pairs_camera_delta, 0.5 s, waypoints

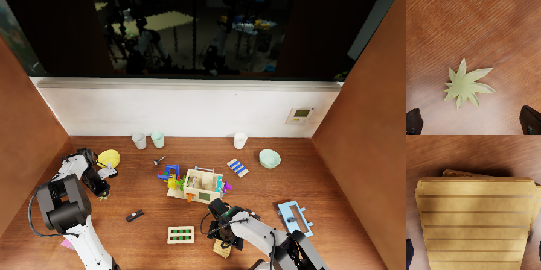R 92 443 775, -2 69 72, 95 24 -20, 93. L -487 264 873, -3 69 72, 80 45 -40, 75. Camera 886, 3 -69 -73

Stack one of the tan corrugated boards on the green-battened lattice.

R: position x=-1 y=+0 z=+0 rotation rx=-0.5 ry=-0.2 rz=-0.2 grip=-33 | L: position x=+0 y=+0 z=+1 grip=-1
